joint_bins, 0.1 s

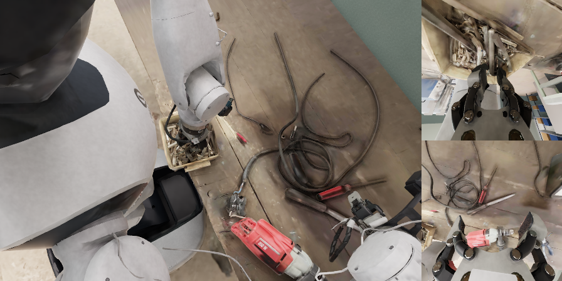R joints -46 -18 72 -114 -15 15 80, 460 -348 220, 55 14 -82, 26 -97 1, 120. L joints -43 -92 42 -117 -139 34 6, 198 1 66, -16 -6 -99, 30 -95 0, 18. Camera 145 -233 775, 14 30 -94, 91 -42 0

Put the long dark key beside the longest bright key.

128 128 128 128 128 128 128 255 129 127 129 128 128 127 129 39
